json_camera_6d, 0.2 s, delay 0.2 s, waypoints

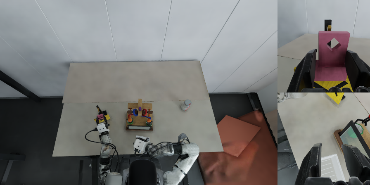R -16 296 894, -66 -12 75, 41 -89 21, 28. L -253 159 983, -33 -88 35, 94 -29 17, 34. Camera 1104, 1 -44 -90
{"right": {"position": [-0.016, 0.296, 0.894], "rotation": [-0.637, -0.443, -0.632, 0.405, -0.889, 0.214], "gripper": 0.028}, "left": {"position": [-0.253, 0.159, 0.983], "rotation": [0.048, -0.389, -0.920, 0.943, -0.287, 0.171], "gripper": 0.034}}

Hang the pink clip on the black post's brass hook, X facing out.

{"right": {"position": [-0.015, 0.297, 0.895], "rotation": [-0.633, -0.435, -0.640, 0.402, -0.892, 0.209], "gripper": 0.028}, "left": {"position": [-0.255, 0.156, 0.985], "rotation": [0.035, -0.376, -0.926, 0.945, -0.289, 0.153], "gripper": 0.021}}
